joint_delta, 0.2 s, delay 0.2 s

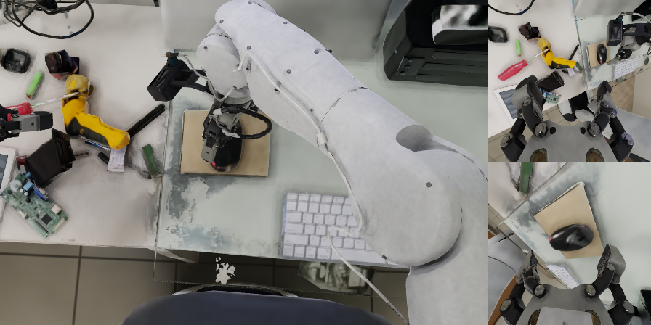R joints -159 102 129 -49 52 -23 68, 437 40 54, -22 11 -97, 87 -42 -25, 119. L joints 88 -11 -102 -112 -17 8 -65, 407 322 198, 40 -47 -79, -22 -88 41, 101. Camera 196 -6 915, 22 1 -98, 6 -100 0

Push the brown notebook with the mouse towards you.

R443527511612471303556501 L500500500500500500500499
